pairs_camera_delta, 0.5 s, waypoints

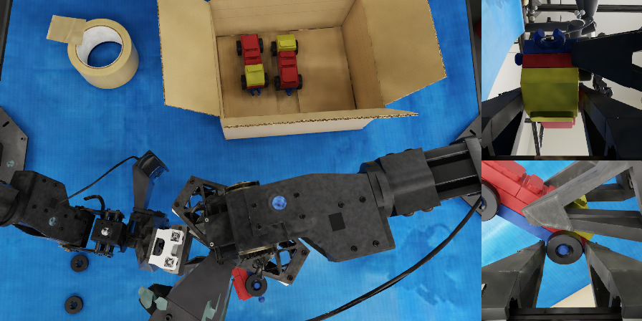R -6 94 503, -7 24 97, -85 -53 7, 27. L -16 130 522, 98 19 3, 7 -20 -98, 31. Camera 681, 2 -21 -98

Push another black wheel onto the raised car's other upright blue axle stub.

R: position x=+0 y=-1 z=+2 rotation rx=+0.0 ry=+0.1 rz=+0.4 grip=+23 | L: position x=+2 y=-3 z=-6 rotation rx=+0.0 ry=+1.4 rz=-0.2 grip=-16
